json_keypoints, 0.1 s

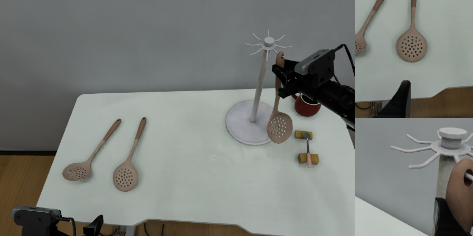R 476 -172 377, 79 59 -15, 60 -80 -1, 24. L 83 308 326, 71 -6 -70, -6 -100 3, 100. Camera -1 -3 877, 53 16 -83, 8 -99 -14
{"right": {"points": [381.2, -242.9, 394.8, 463.1, -154.3, 377.0, 489.5, -189.6, 376.7]}, "left": {"points": [-2.3, 316.0, 410.1, 79.6, 248.6, 327.9, 86.5, 368.1, 324.1]}}

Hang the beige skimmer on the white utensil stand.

{"right": {"points": [381.8, -243.1, 394.3, 471.1, -163.9, 378.0, 483.1, -179.9, 378.0]}}
